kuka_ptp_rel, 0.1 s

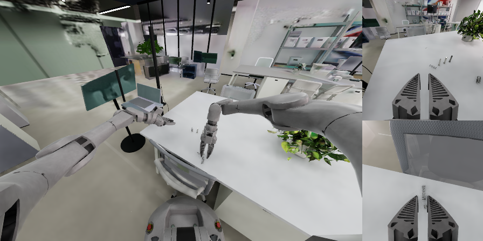R joints 32 -28 -117 -55 12 47 70, 451 -149 34, -32 12 -94, 37 93 -1, 31. L joints 5 38 48 -64 -32 17 -46, 708 77 130, 43 -72 -54, -86 -51 0, 28. Base. Camera 53 25 666, 78 -2 -62, -2 -100 0

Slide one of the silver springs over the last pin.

R: PTP_REL {A1 -0.02, A2 0.40, A3 -0.35, A4 0.26, A5 0.01, A6 0.01, A7 -0.89}
R: GRIP(32.4)
L: GRIP(30.1)
